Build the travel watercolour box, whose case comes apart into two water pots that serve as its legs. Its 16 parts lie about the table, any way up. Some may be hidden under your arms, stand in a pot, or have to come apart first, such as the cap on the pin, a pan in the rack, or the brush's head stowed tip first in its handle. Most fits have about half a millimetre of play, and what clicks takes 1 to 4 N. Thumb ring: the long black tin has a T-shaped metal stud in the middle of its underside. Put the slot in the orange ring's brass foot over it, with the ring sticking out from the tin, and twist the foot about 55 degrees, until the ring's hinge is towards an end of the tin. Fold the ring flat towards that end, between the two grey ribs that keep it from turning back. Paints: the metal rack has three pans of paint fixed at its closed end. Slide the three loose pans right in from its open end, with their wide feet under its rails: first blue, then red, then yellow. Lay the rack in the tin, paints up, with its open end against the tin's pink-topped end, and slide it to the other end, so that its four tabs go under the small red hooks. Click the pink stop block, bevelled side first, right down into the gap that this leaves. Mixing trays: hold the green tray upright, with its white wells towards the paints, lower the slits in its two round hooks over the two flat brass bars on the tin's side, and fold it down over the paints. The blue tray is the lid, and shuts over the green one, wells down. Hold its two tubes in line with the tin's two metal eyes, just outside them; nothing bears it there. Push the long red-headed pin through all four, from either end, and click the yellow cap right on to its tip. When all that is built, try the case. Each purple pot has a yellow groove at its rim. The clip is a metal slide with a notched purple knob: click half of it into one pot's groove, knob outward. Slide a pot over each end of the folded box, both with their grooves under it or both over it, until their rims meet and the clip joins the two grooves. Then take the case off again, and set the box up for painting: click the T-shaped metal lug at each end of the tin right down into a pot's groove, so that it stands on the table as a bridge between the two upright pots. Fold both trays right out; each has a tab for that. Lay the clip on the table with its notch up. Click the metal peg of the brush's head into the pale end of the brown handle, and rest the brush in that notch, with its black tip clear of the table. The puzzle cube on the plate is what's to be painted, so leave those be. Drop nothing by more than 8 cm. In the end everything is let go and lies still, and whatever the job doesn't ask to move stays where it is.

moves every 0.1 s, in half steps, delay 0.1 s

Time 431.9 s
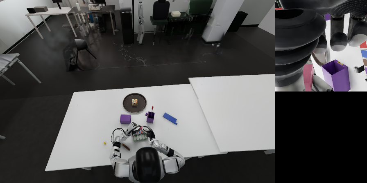C550 R509731340410482540474448418049e571736288 L503730342596522515512413548015e455733291

R484498508
R486500507
R486502507
R489502505
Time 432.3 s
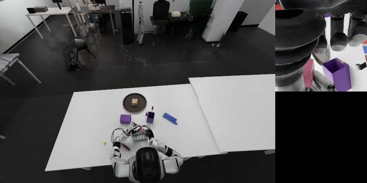C550 R507730341410482540474448418049e569736289 L503730342596522515512413548015e455733291

R494502505
R497502504
R499500503499500503460
R498500501499500503460
